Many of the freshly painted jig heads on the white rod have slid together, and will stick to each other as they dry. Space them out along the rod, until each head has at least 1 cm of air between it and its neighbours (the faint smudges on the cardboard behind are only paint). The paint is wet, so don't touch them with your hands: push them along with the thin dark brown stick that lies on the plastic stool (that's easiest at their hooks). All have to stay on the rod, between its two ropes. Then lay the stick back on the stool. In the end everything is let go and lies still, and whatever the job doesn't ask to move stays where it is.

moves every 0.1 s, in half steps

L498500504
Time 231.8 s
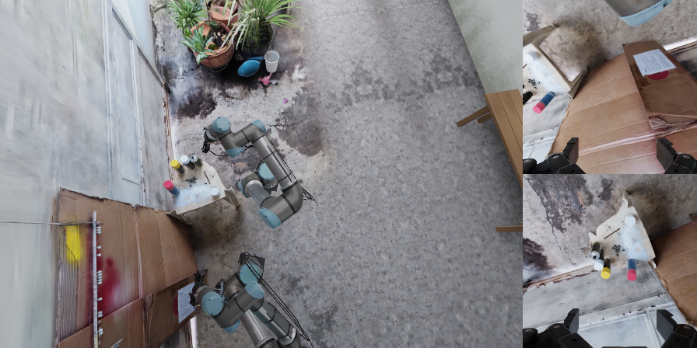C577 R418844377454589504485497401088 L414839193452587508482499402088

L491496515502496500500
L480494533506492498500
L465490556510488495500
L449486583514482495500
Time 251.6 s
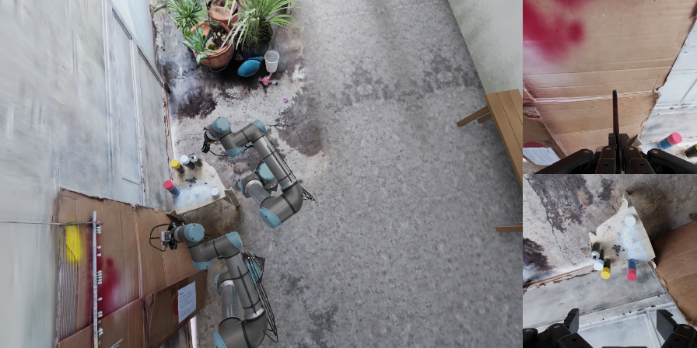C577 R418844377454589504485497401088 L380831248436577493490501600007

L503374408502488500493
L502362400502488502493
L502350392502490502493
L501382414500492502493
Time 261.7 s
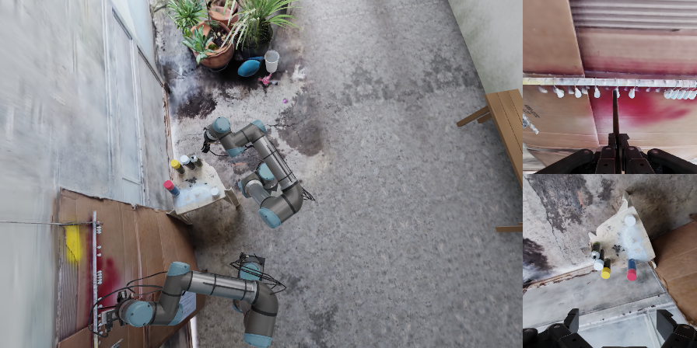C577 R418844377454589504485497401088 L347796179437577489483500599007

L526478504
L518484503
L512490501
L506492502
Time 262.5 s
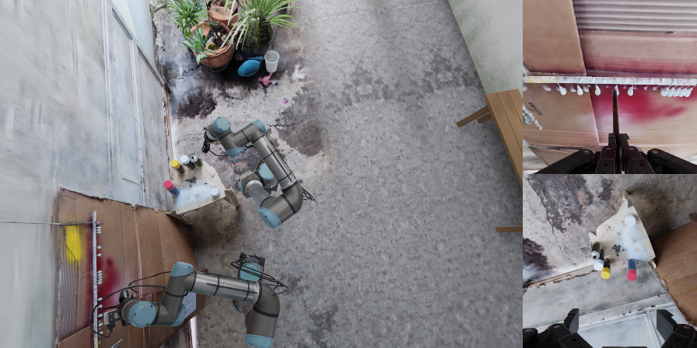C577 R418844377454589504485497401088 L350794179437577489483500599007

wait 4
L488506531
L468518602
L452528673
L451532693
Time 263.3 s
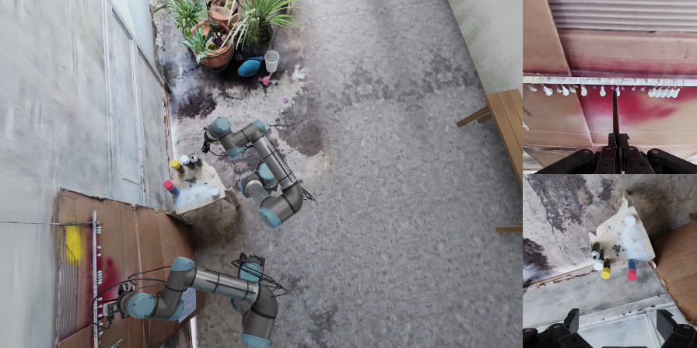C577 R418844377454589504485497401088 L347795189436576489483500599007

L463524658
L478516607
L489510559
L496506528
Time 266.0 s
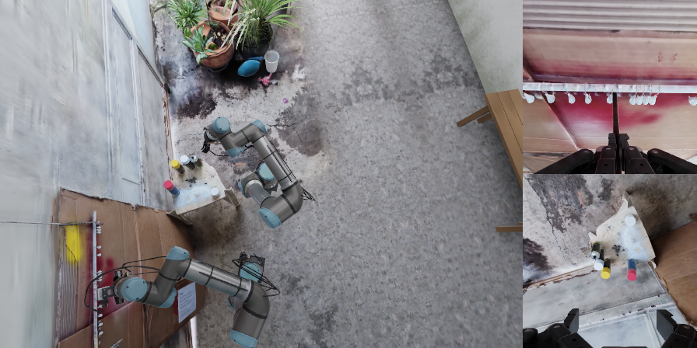C577 R418844377454589504485497401088 L339799197437577489483500599007

L513500477
L517498487
L524498497
L528496504
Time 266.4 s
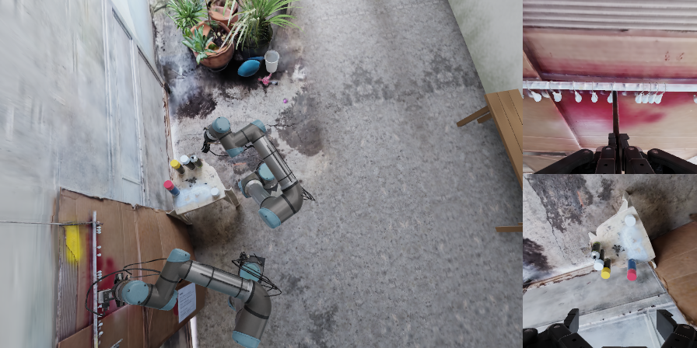C577 R418844377454589504485497401088 L341798195436576489483500599007

L527498512
L525498519
L516498527
L508500536
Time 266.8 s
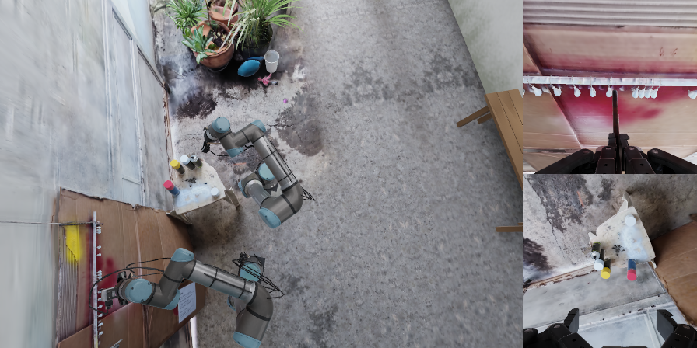C577 R418844377454589504485497401088 L344798197436576489483500599007

L500500542
L497500546
L495500548
L493500551
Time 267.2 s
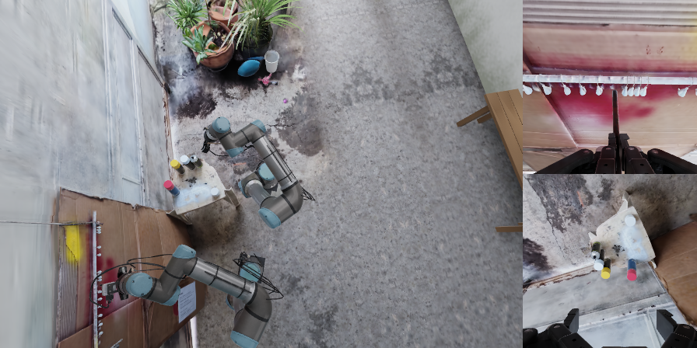C577 R418844377454589504485497401088 L344798202436576489483500599007

L494500540
L494500534
L496500528
L493502520
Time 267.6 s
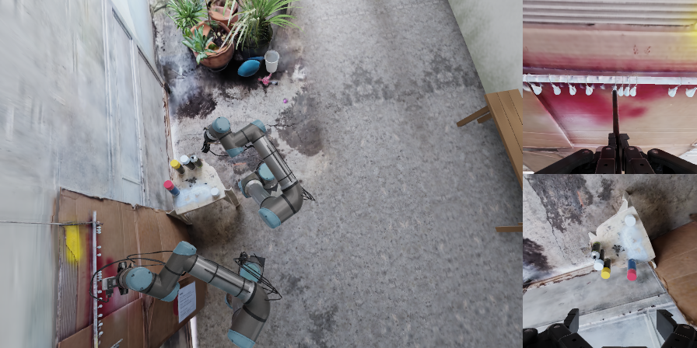C577 R418844377454589504485497401088 L343798207436576489483500599007

L489502515
L486502509
L482502503
L480502501
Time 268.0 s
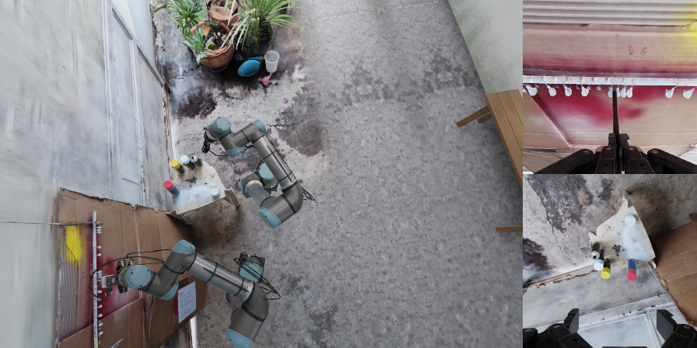C577 R418844377454589504485497401088 L341798208437577489483500599007

L480502497
L478502497
L478502495
L485502485
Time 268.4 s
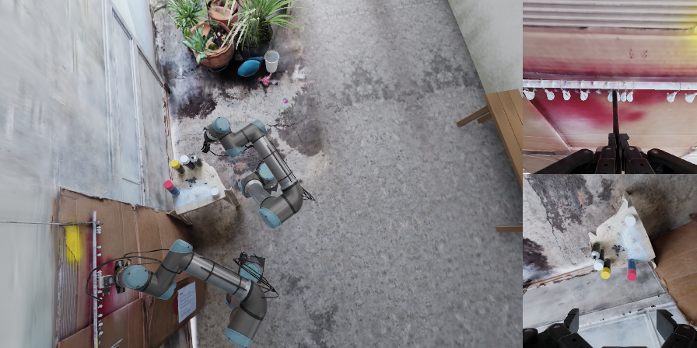C577 R418844377454589504485497401088 L339799208437577489483500599007

L492500474
L498500474
L502500470
L504500470
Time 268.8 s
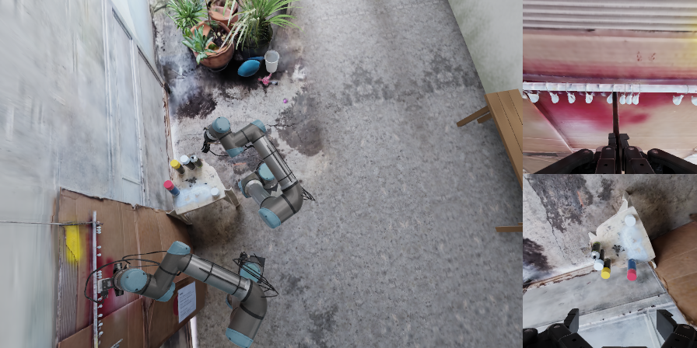C577 R418844377454589504485497401088 L338799205437577489483500599007

L511500477
L517498487
L522498497
L526496504
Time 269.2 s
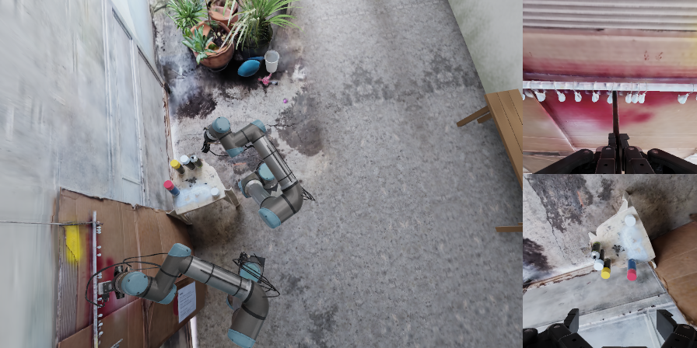C577 R418844377454589504485497401088 L340798203436576489483500599007

L527498512
L525498519
L516498527
L508500536
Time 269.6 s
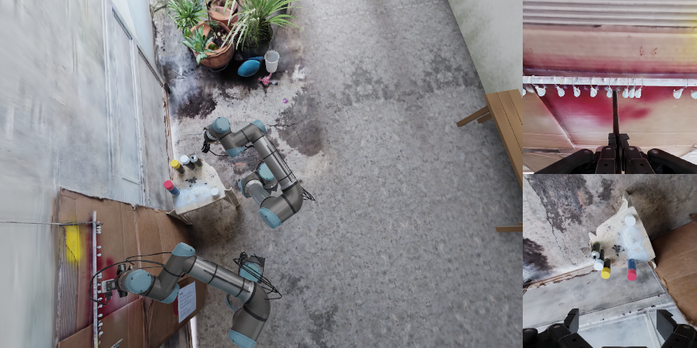C577 R418844377454589504485497401088 L342798205436576489483500599007

L500500542
L497500546
L495500548
L494500540
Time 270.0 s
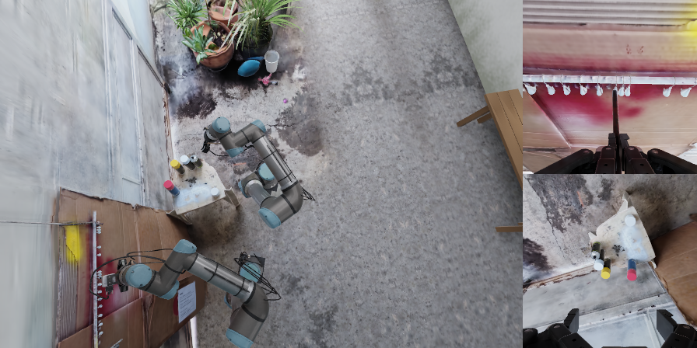C577 R418844377454589504485497401088 L342798210436576489483500599007

L496500532
L496500526
L493500520
L491502515
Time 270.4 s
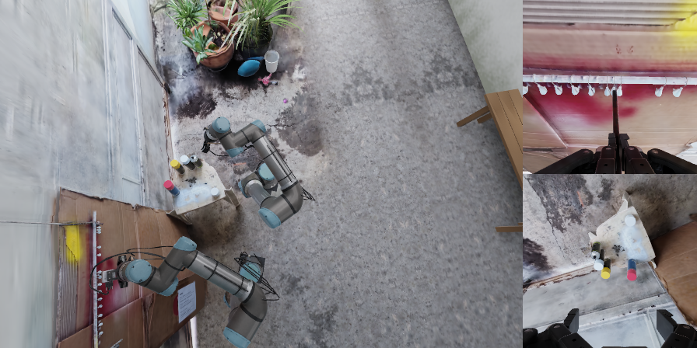C577 R418844377454589504485497401088 L342798213436576489483500599007

L486502509
L484502503
L480502501
L480502497
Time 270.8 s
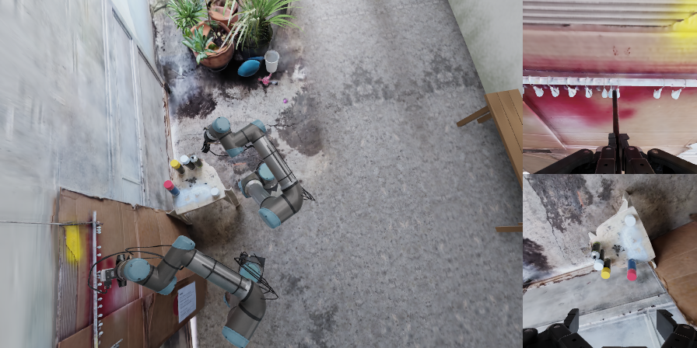C577 R418844377454589504485497401088 L340798214437577489483500599007

L478502497
L478502499
L481502511
L483502523
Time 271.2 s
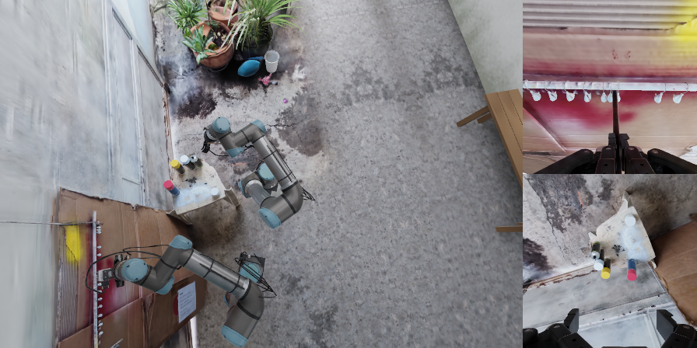C577 R418844377454589504485497401088 L337799214437577489483500599007

L488502535
L488500543
L491500547
L493500547
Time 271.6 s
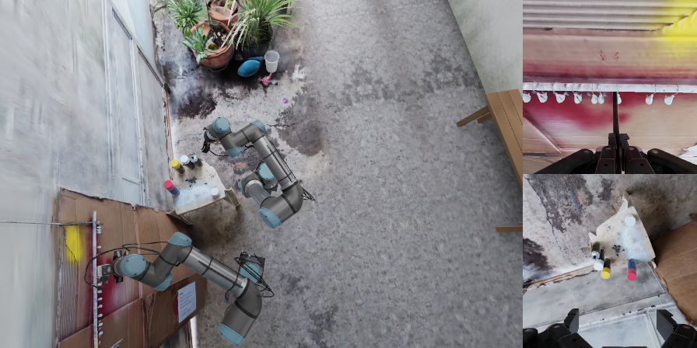C577 R418844377454589504485497401088 L336799218436576489483500599007

L494500538
L494500534
L496500532
L495500524
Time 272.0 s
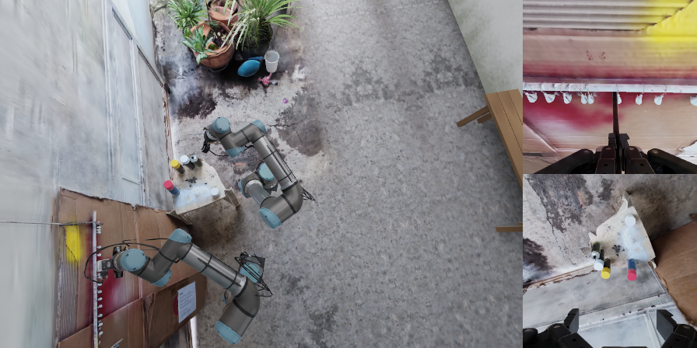C577 R418844377454589504485497401088 L335799223436576489483500599007

L505500518
L513498511
L512498507
L518494505
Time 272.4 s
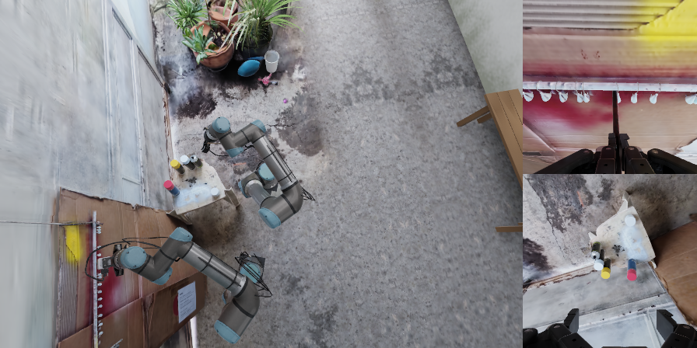C577 R418844377454589504485497401088 L336799224436576489483500599007

L520490505
L526486504
L530482506
L532478506
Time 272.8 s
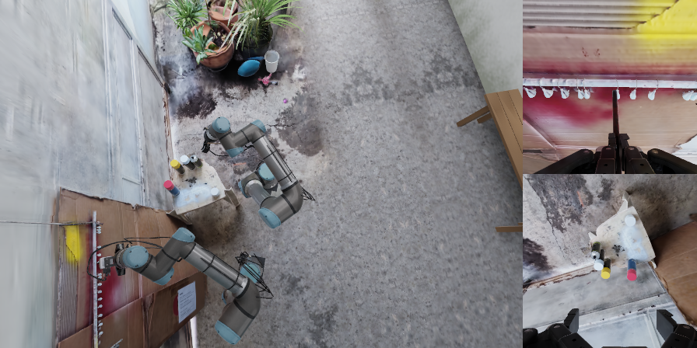C577 R418844377454589504485497401088 L339798225437577489483500599007

L534474506
L526480504
L518486503
L512490501
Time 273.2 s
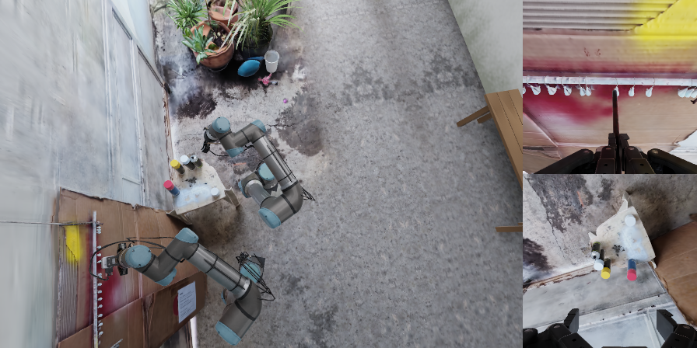C577 R418844377454589504485497401088 L342795225437577489483500599007

L506494502
L504496500
hold
hold
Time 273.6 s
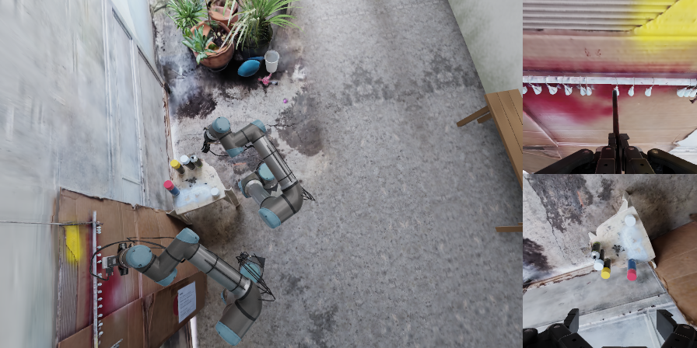C577 R418844377454589504485497401088 L343795225436576489483500599007

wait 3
L498508470
L499522416
L501528388
L502526400
L502518428
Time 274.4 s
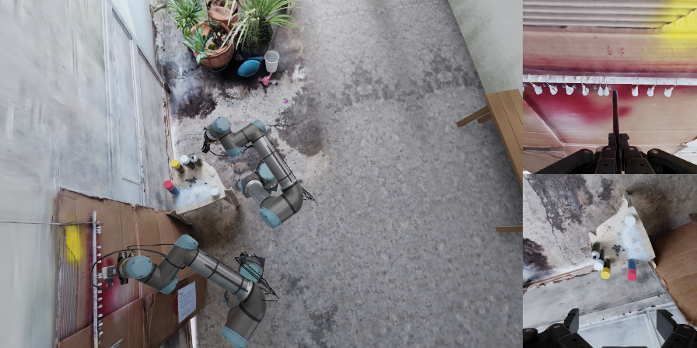C577 R418844377454589504485497401088 L343797215436576489483500599007

L502512460
L501506480
L501504490
L500502496
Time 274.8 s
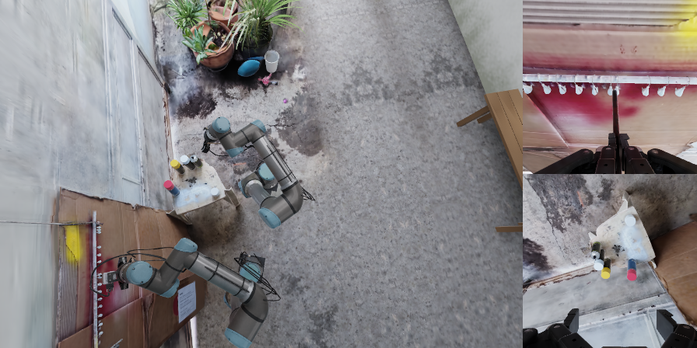C577 R418844377454589504485497401088 L343798211436576489483500599007

hold
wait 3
L494502500
L488502501
L484502499
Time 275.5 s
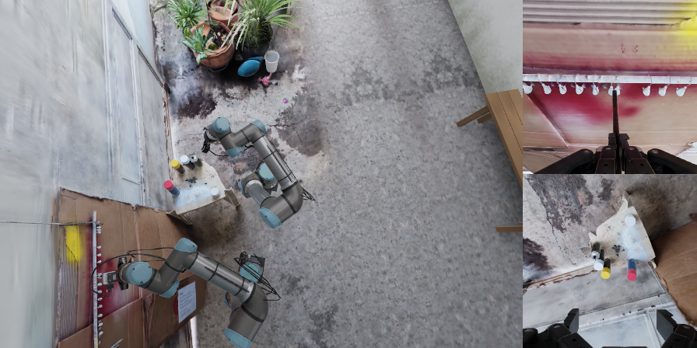C577 R418844377454589504485497401088 L342798211437577489483500599007

L480502497
L480500497
L478502497
L478502497
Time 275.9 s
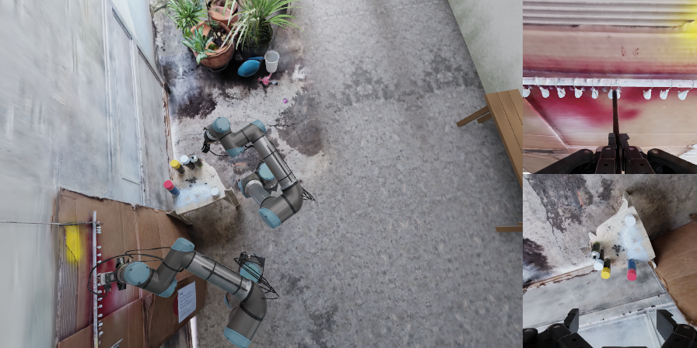C577 R418844377454589504485497401088 L340799211437577489483500599007

L478502497
L481500511
L483500521
L488498531
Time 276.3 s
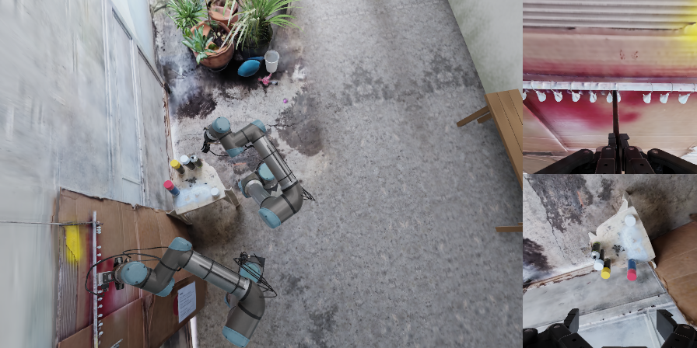C577 R418844377454589504485497401088 L337799211437577489483500599007

L490498535
L492500535
L496500526
L503498520
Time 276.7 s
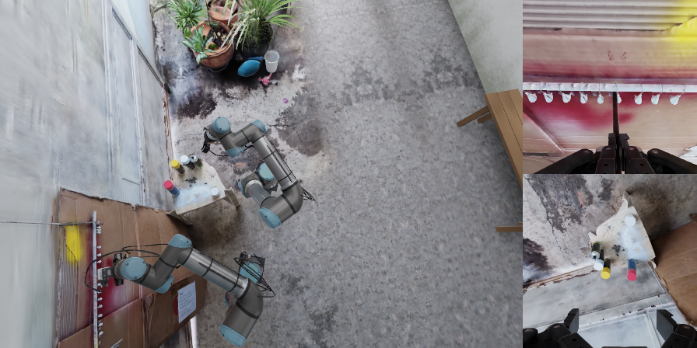C577 R418844377454589504485497401088 L337799215436577489483500599007

L511498513
L513496509
L518492507
L520488505
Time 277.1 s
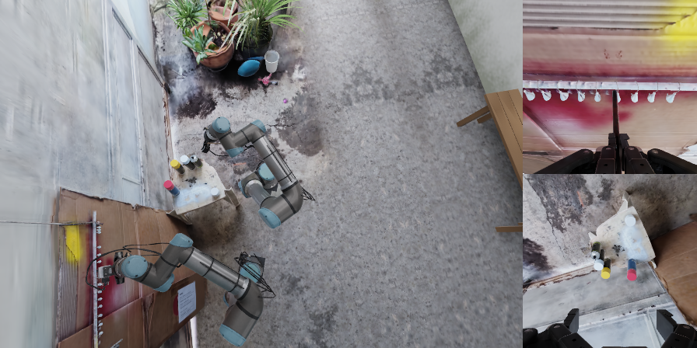C577 R418844377454589504485497401088 L338798217436576489483500599007

L526484504
L530480504
L532476506
L534474506
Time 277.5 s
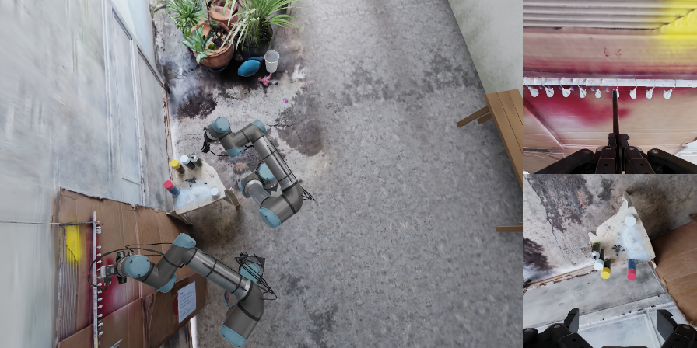C577 R418844377454589504485497401088 L341797217437577489483500599007

L526480504
L518484503
L510490501
L506494502
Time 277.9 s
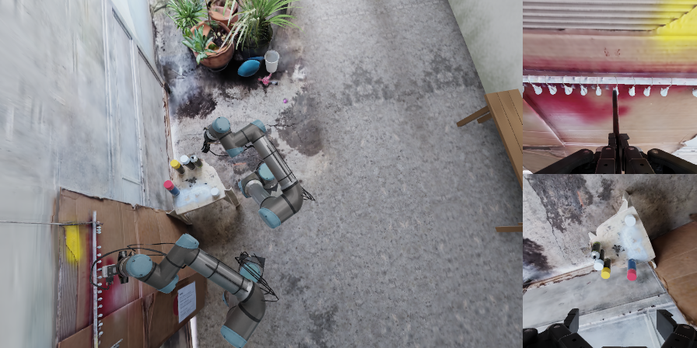C577 R418844377454589504485497401088 L344795218437577489483500599007

L504496500
L502496500
hold
hold
hold
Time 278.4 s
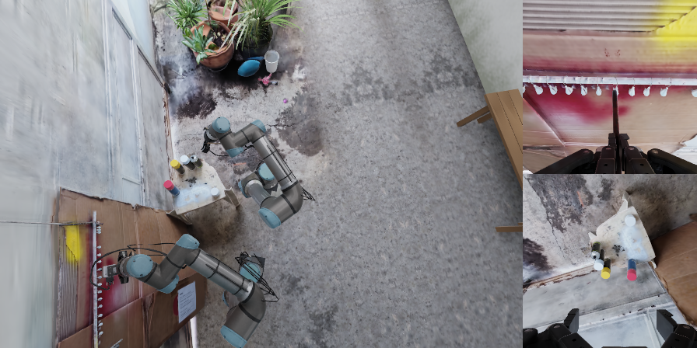C577 R418844377454589504485497401088 L344794218436576489483500599007

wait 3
L481504551
L450512665
L431526787
L439526762
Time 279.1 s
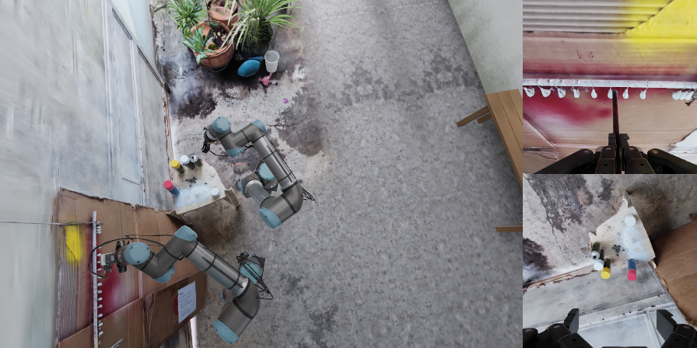C577 R418844377454589504485497401088 L339795233436576489483500599007

L460522705
L475524680
L487518621
L491512585
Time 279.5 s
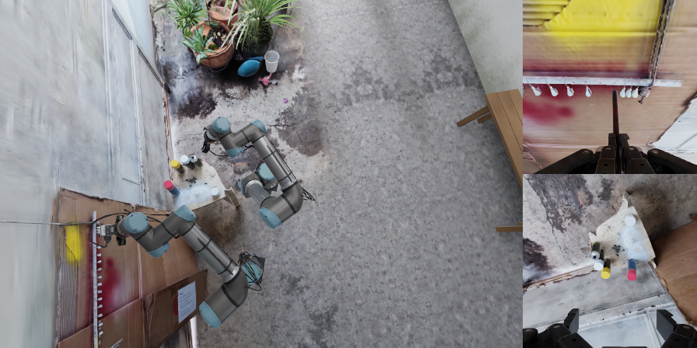C577 R418844377454589504485497401088 L335798256436576489483500599007

L495508550
L498506526
L499504512
L498504506
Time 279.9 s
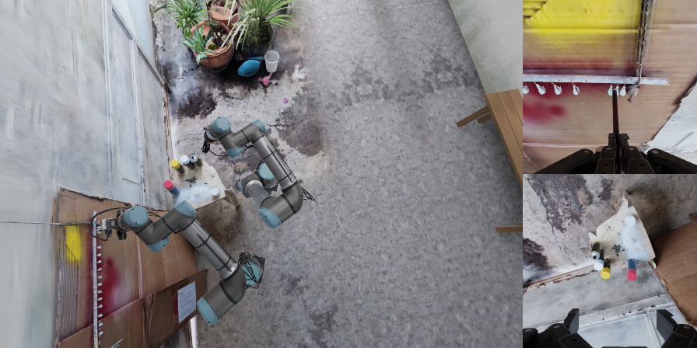C577 R418844377454589504485497401088 L335798261436576489483500599007

hold
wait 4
L496500496
L492500494
L486500495
